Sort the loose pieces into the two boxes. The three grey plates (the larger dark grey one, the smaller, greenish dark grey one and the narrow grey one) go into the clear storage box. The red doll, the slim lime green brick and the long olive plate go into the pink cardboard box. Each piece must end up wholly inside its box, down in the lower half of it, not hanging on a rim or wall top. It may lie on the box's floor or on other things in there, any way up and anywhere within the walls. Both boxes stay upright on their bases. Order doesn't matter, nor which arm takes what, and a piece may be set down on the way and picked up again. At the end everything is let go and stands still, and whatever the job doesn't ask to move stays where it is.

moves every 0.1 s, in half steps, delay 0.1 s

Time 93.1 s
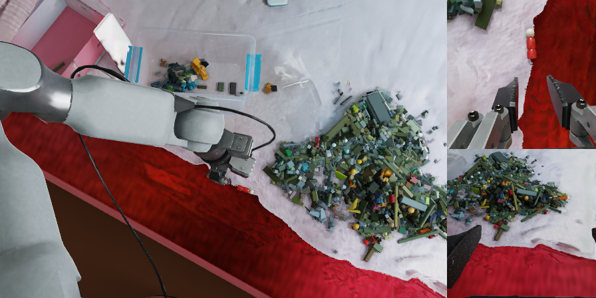C573 R600762247522557579597499474101e517726125 L504803323518598492467499406028e415675328

L522524490e543492514
L522524486e550486515
L511520495
L505514502
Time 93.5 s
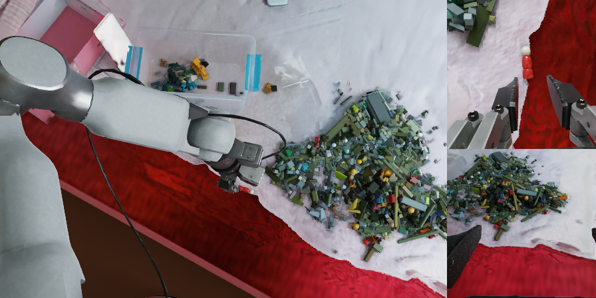C573 R600762247522557579597499474101e517726125 L508807320519598492467499405028e423675330

L504514498e529484507
L503514497e534478507
L499514503
L498512505
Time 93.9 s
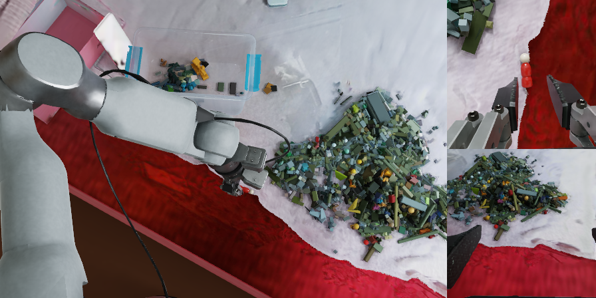C573 R600762247522557579597499474101e517726125 L510809319519598492467499405028e428674331

L501514502
L501514497e533482505
L499510498e530478504
L494502507
